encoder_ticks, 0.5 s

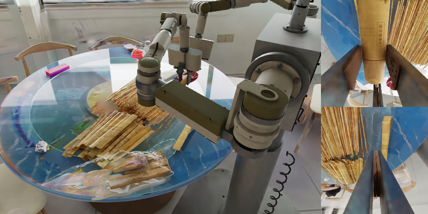R joints 1 42 -103 103 74 141, 406 -198 279, -1 36 -93, -100 -3 0, 0. L joints -4 104 -60 84 -83 17, 400 -117 279, 1 -14 -99, 100 -1 1, 33. Camera -47 888 938, 40 -70 -60, -87 -50 0
2054,2521,871,3220,2885,3656,0,2002,3231,1369,3005,1099,2239,33

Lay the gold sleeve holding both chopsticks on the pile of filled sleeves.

2053,2543,876,3213,2880,3676,0,2006,3231,1369,3008,1099,2239,29
